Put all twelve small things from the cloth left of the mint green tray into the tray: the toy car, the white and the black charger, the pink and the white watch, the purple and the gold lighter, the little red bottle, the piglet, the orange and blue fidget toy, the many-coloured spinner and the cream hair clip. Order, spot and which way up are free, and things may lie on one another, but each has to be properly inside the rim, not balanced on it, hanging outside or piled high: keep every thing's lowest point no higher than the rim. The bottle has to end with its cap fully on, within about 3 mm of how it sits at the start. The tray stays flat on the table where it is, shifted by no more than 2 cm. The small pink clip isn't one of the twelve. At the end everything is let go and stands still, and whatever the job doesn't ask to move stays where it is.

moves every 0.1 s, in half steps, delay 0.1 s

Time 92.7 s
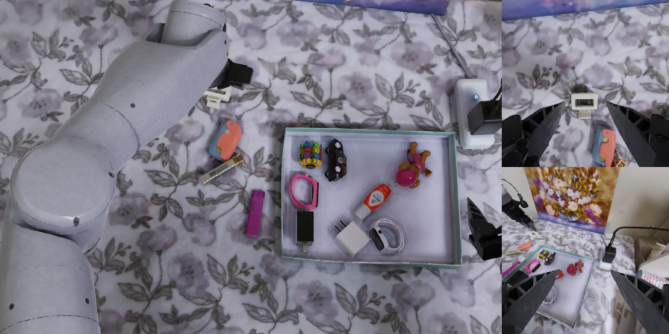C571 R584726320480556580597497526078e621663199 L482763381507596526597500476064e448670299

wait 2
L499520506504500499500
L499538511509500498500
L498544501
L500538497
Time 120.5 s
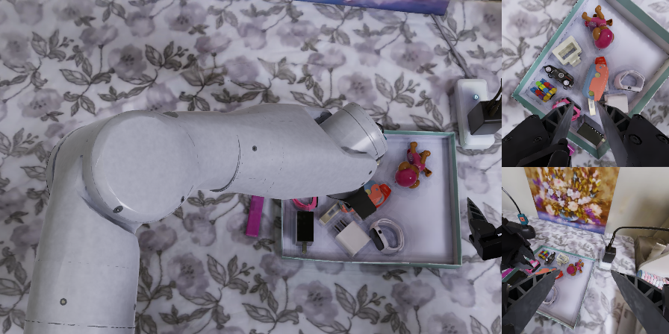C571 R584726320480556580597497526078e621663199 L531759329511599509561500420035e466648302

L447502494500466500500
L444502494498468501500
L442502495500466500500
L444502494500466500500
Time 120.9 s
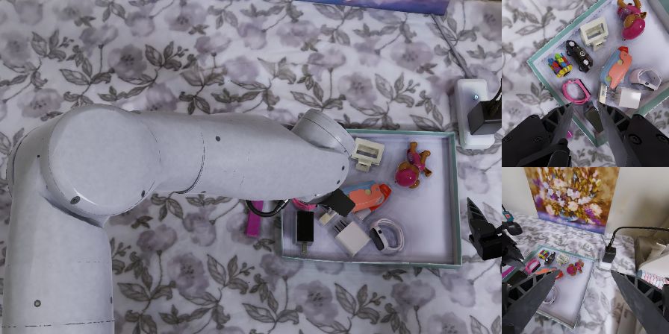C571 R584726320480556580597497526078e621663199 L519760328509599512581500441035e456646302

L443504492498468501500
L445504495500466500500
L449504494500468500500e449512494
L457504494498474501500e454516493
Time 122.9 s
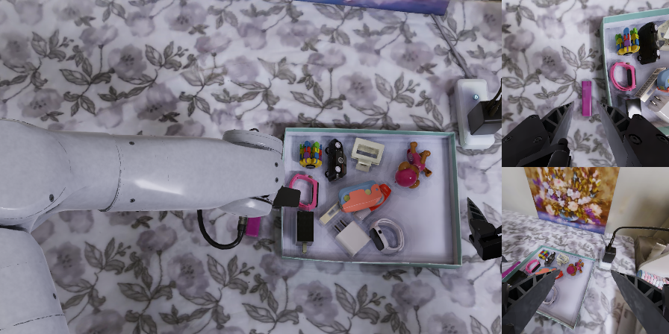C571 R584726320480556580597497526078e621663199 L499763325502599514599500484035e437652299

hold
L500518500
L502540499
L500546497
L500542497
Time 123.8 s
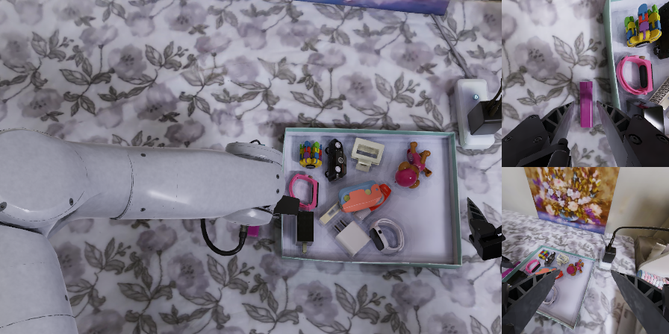C571 R584726320480556580597497526078e621663199 L499773325502599514599500483035e439659299

L500512500500500500465
L499506498500500500465
L498502501500500500480
L498502501500500500481
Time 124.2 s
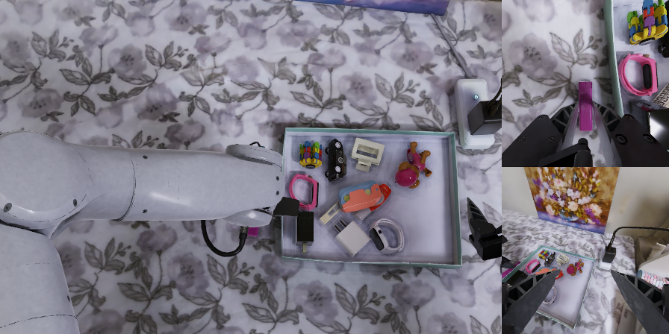C571 R584726320480556580597497526078e621663199 L499775325503599514599500483021e439659299

L498502501500500500480
L497472500
L497440500
L515420506
L527418509
L522450505e490492497
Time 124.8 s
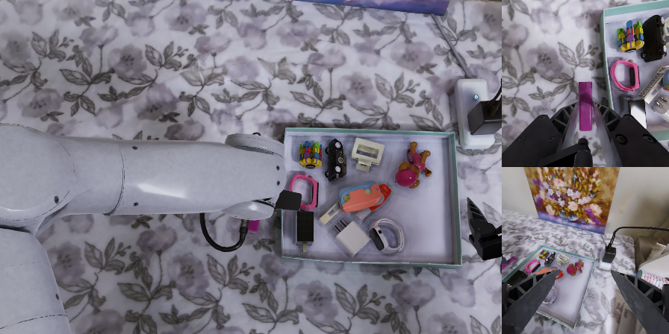C571 R584726320480556580597497526078e621663199 L500764325502599513599500484021e437655299

L511482504e490508497
L502502496
hold
hold
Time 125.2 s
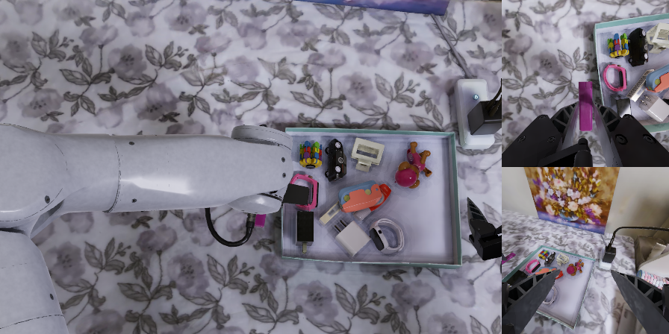C571 R584726320480556580597497526078e621663199 L502760325502599514599500483021e436654299

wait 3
L514500504500486500490
L526500507500472500490
L535500508502468499490
L533500509500468500490e520544502
L533500509500468500490e517554499
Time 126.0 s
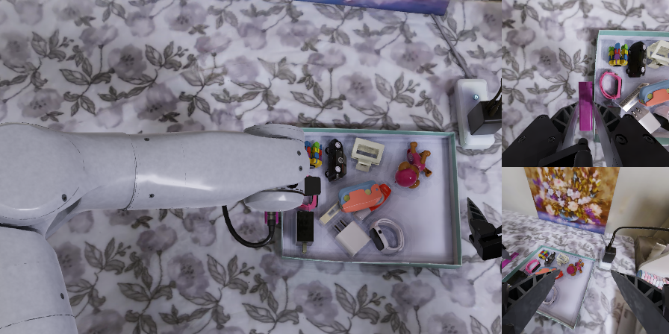C571 R584726320480556580597497526078e621663199 L506759327499599514600500503021e440657300

L538504506500466497490
L536502507499466498490
L535502508499466498490
L533500509500468500490e529546495
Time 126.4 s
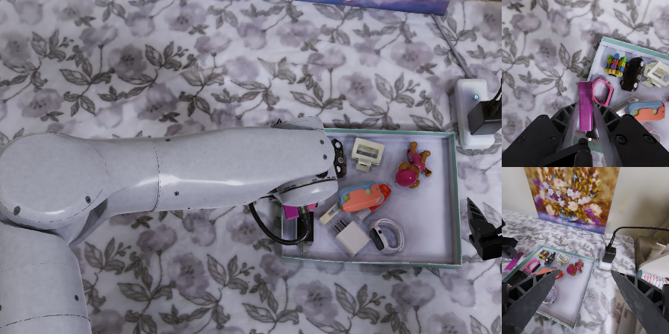C571 R584726320480556580597497526078e621663199 L513760329496599514596500528021e445665300

L533502507500468500490e531550493
L538506503498466497490
L535506505499468498490
L532512508499466498490
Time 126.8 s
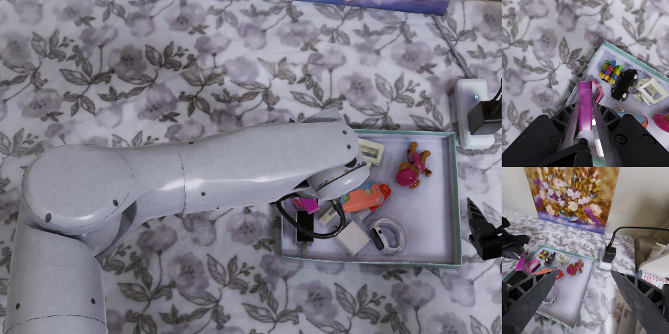C571 R584726320480556580597497526078e621663199 L520760331493599513585500553021e452673299

L527516504499468498490e537534491
L516512500498482501490e521530491
L510516497497494500490
L506518501
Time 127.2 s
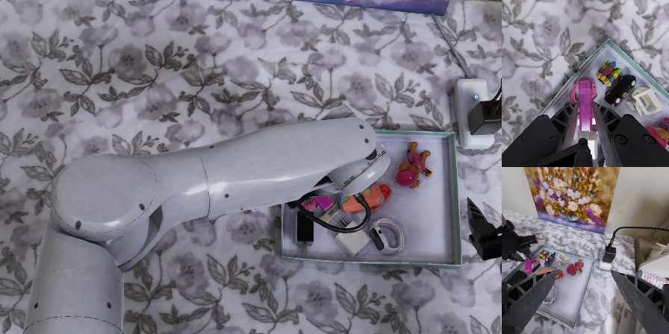C571 R584726320480556580597497526078e621663199 L523763332491599511577500564021e458677298

L503518500
L502514499
L500514500
L500514500500498500490
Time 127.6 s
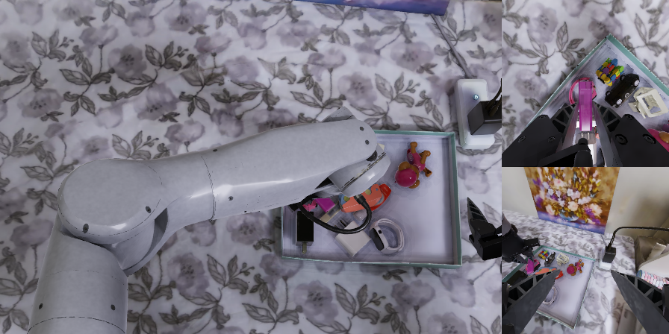C571 R584726320480556580597497526078e621663199 L524765332492599510576500564021e459679297

L500514500
L500514500
L500508500501500502514
L500504500501500502510
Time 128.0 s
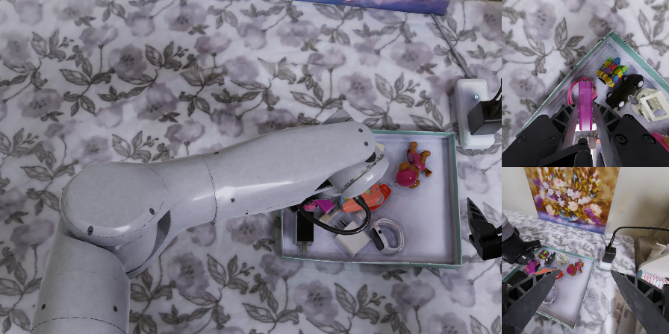C571 R584726320480556580597497526078e621663199 L524768332492599510576500565021e459680297

L500502500500500500507
hold
hold
hold
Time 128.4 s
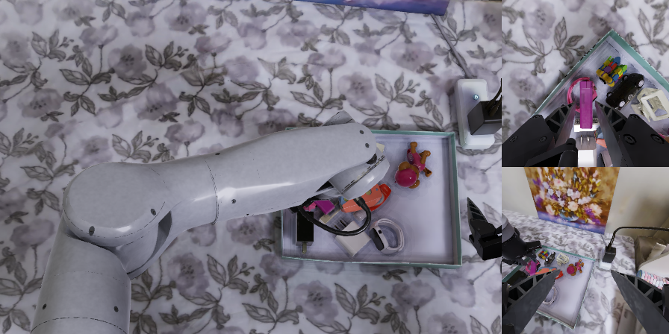C571 R584726320480556580597497526078e621663199 L524768332491599511576500565029e459679297

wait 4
L493464498
L488426497
L470414498
L454422493
L440428489502500499540
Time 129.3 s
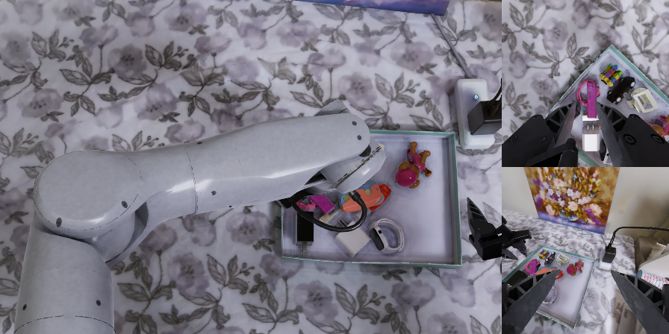C571 R584726320480556580597497526078e621663199 L519756330491599510576500565029e452674299

L441426491502500499540
L440428489503500500535
L443428489503500500516
L467456493502500499506
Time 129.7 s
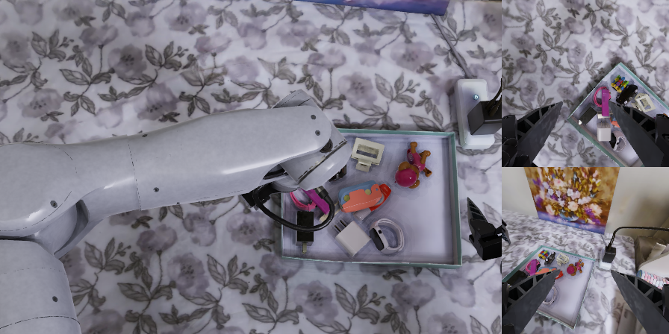C571 R584726320480556580597497526078e621663199 L505740327490599510576501565077e438666298

L491482502
hold
hold
hold
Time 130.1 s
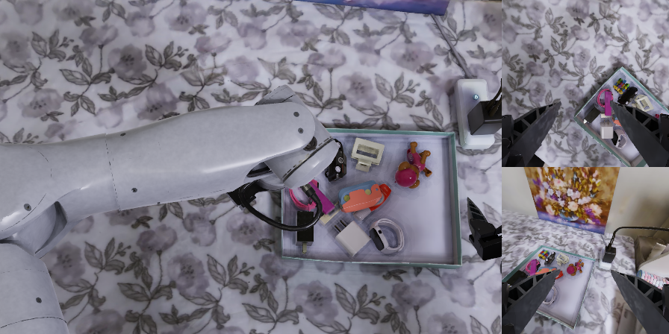C571 R584726320480556580597497526078e621663199 L503738327491599511576500565077e434664297

hold
hold
hold
hold
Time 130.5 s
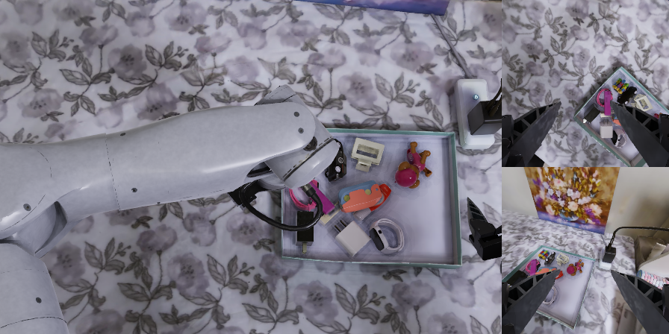C571 R584726320480556580597497526078e621663199 L504738327491599511576499565077e434664297

hold
hold
hold
hold
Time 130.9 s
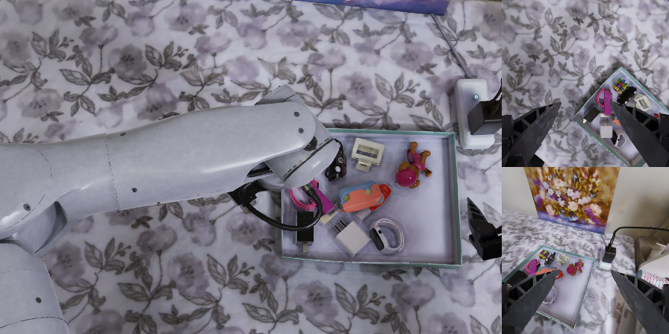C571 R584726320480556580597497526078e621663199 L504738327491599511576499565077e434664297

hold
hold
hold
hold
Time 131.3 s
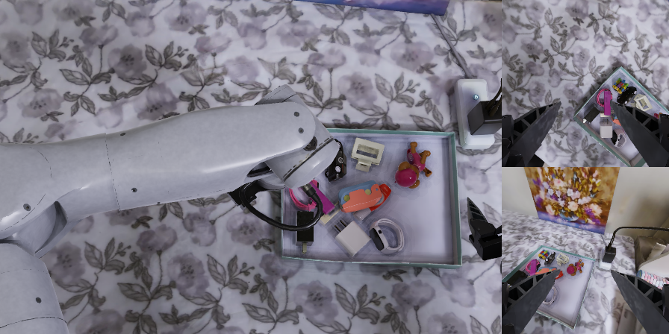C571 R584726320480556580597497526078e621663199 L504738327491599511576499565077e434664297

done
